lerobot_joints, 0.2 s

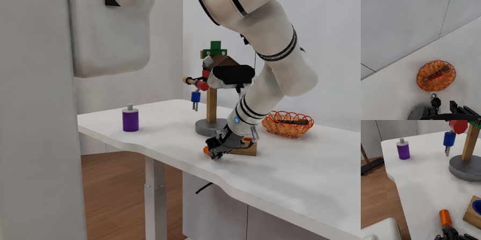R joints -11 98 -115 -82 89 50 -92, 229 -142 16, 27 66 -70, 92 -38 0, 9. L joints -102 -97 128 38 100 78 -198, 476 -55 283, 31 -18 -93, -55 -84 -2, 31. Camera -362 -607 282, 69 68 -24, 70 -71 0
{"right_j1.pos": -11.1, "right_j2.pos": 97.9, "right_j3.pos": -115.1, "right_j4.pos": -81.8, "right_j5.pos": 89.2, "right_j6.pos": 49.6, "right_j7.pos": -91.8, "right_grip.pos": 15, "left_j1.pos": -101.8, "left_j2.pos": -97.1, "left_j3.pos": 127.5, "left_j4.pos": 38.4, "left_j5.pos": 99.7, "left_j6.pos": 77.9, "left_j7.pos": -198.1, "left_grip.pos": 48}

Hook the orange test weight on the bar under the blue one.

{"right_j1.pos": -11.7, "right_j2.pos": 95.8, "right_j3.pos": -115.1, "right_j4.pos": -86.8, "right_j5.pos": 87.9, "right_j6.pos": 49.9, "right_j7.pos": -87.1, "right_grip.pos": 0, "left_j1.pos": -90.5, "left_j2.pos": -89.2, "left_j3.pos": 128.7, "left_j4.pos": 64.9, "left_j5.pos": 103.6, "left_j6.pos": 72.9, "left_j7.pos": -206.5, "left_grip.pos": 47}
